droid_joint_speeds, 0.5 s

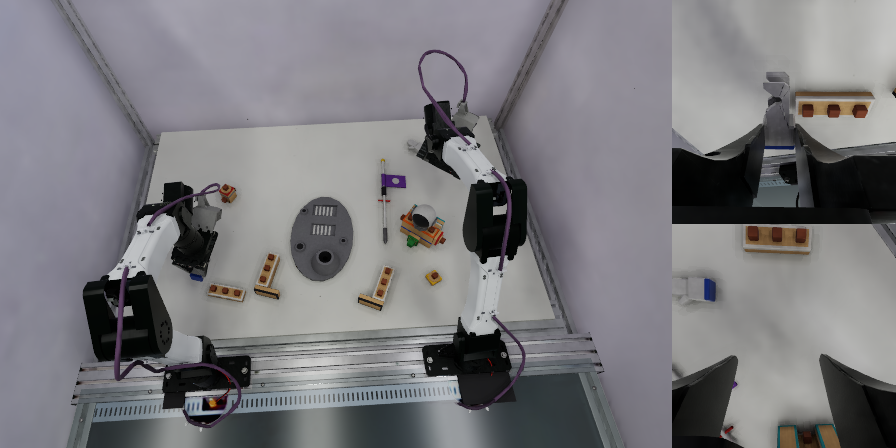R joints 4 120 99 -37 29 36, 509 -332 103, 50 -45 -74, -65 -76 1, 87. L joints 3 84 58 -56 0 20, 237 332 77, 13 0 -99, -28 -96 -4, 30. Camera -179 4 974, 50 -2 -86, -6 -100 -1

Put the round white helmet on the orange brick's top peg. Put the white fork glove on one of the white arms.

[-0.12, 0.32, 0.13, 0.44, 0.13, -0.18, 0.09, -0.10, -0.08, -0.05, -0.05, 0.07, 0.32, 1.00]
